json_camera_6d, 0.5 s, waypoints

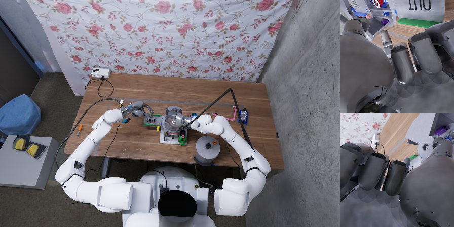R 28 11 1224, 2 -49 87, 100 7 2, 53, tips -65 -133 230, -62 -197 232, -21 -142 134, -1 -145 130, 17 -145 120. L -118 6 1243, 72 59 37, 1 -54 84, 23, tips -75 150 215, -75 183 215, -35 150 115, -15 151 116, 7 157 113. Camera 1264, 2 -51 -86
{"right": {"position": [0.028, 0.011, 1.224], "rotation": [0.071, -0.870, -0.487, 0.997, 0.071, 0.018], "gripper": 0.053, "thumb": [-0.065, -0.133, 0.230], "index": [-0.062, -0.197, 0.232], "middle": [-0.021, -0.142, 0.134], "ring": [-0.001, -0.145, 0.130], "little": [0.017, -0.145, 0.120]}, "left": {"position": [-0.118, 0.006, 1.243], "rotation": [-0.698, 0.602, 0.388, 0.008, -0.535, 0.845], "gripper": 0.023, "thumb": [-0.075, 0.150, 0.215], "index": [-0.075, 0.183, 0.215], "middle": [-0.035, 0.150, 0.115], "ring": [-0.015, 0.151, 0.116], "little": [0.007, 0.157, 0.113]}}

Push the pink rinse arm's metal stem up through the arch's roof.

{"right": {"position": [0.029, -0.013, 1.182], "rotation": [0.069, -0.866, -0.496, 0.997, 0.068, 0.020], "gripper": 0.056, "thumb": [-0.065, -0.133, 0.230], "index": [-0.061, -0.196, 0.232], "middle": [-0.021, -0.142, 0.134], "ring": [-0.001, -0.145, 0.130], "little": [0.017, -0.145, 0.120]}, "left": {"position": [-0.178, 0.038, 1.245], "rotation": [-0.682, 0.668, 0.298, -0.182, -0.549, 0.816], "gripper": 0.025, "thumb": [-0.075, 0.151, 0.215], "index": [-0.074, 0.182, 0.215], "middle": [-0.035, 0.150, 0.115], "ring": [-0.015, 0.151, 0.116], "little": [0.007, 0.157, 0.113]}}
